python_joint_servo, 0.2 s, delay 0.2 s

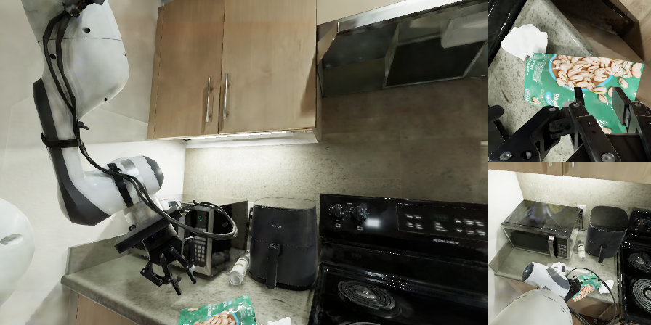R joints 7 -12 8 -158 -52 138 20, 393 7 128, 20 -52 -83, -57 63 -53, 35. Camera -25 -306 391, 92 38 8, 37 -93 4
arm.servo_j([0.127, -0.202, 0.136, -2.757, -0.912, 2.413, 0.342])
arm.gripper.move(0.035)

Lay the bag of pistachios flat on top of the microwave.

arm.servo_j([0.188, -0.031, 0.367, -2.718, -1.044, 2.093, 0.941])
arm.gripper.move(0.041)
